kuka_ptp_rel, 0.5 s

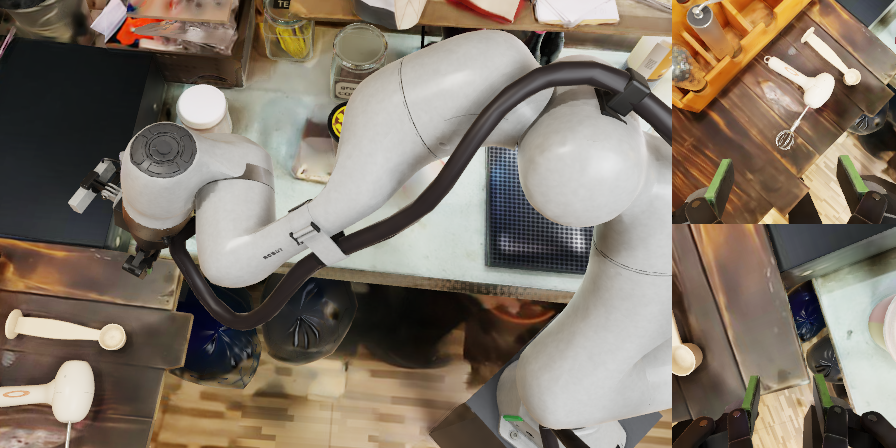R joints -29 35 64 -113 -39 141 31, 569 43 191, 18 23 -96, 44 -89 -13, 51. L joints 5 -62 5 -159 0 127 11, 354 354 406, 50 0 -87, -1 -100 0, 91. Camera 145 32 1100, 28 -24 -93, -65 -76 0

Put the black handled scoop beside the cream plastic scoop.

R: PTP_REL {A1 -18.93, A2 -9.65, A3 1.84, A4 -18.65, A5 5.00, A6 14.10, A7 -0.11}
R: GRIP(50.0)
